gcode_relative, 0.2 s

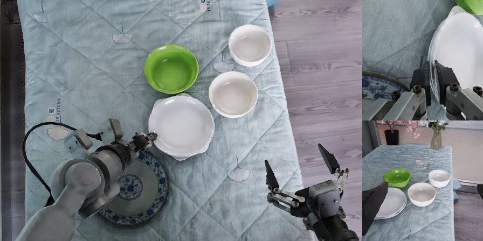R 423 -197 263, 95 17 -25, 18 -98 2, 100. L 563 50 24, 48 -49 -73, 23 -73 64, 7. Camera 153 34 1208, 35 -4 -94, -12 -99 0

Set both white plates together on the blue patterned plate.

T2 G91 G1 X-27.7 Y17.1 Z16.3 A0.1 B0.2 C7.8 S0.0
